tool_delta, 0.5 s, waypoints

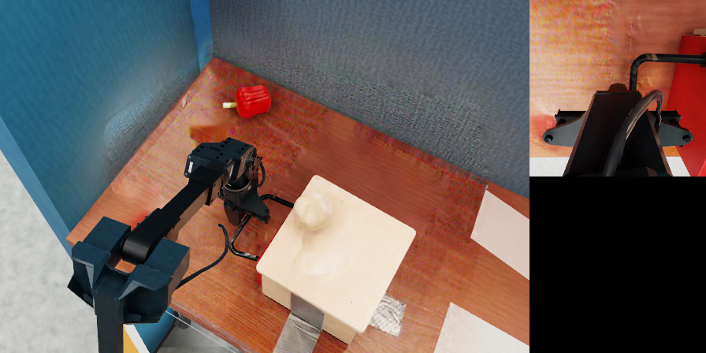R -38 842 423, 0 100 0, 85 0 -52, 0. Camera 879, 0 87 50, 100 0 0

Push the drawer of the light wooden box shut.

R500516498500500501500
